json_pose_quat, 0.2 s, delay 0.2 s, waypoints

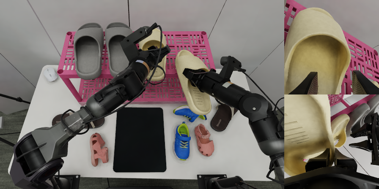R 336 -161 385, 74 52 -43, -16 75 64, 8. L 409 -41 395, 84 -29 -46, 6 -79 62, 34. Camera 2 -3 866, 46 -1 -89, 0 -100 1
{"right": {"position": [0.336, -0.161, 0.385], "rotation": [0.407, 0.072, 0.842, 0.346], "gripper": 0.008}, "left": {"position": [0.409, -0.041, 0.395], "rotation": [0.273, 0.834, 0.182, 0.444], "gripper": 0.034}}

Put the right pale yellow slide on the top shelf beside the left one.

{"right": {"position": [0.395, -0.173, 0.392], "rotation": [0.427, 0.076, 0.836, 0.335], "gripper": 0.000}, "left": {"position": [0.372, 0.004, 0.389], "rotation": [0.226, 0.877, 0.139, 0.402], "gripper": 0.036}}
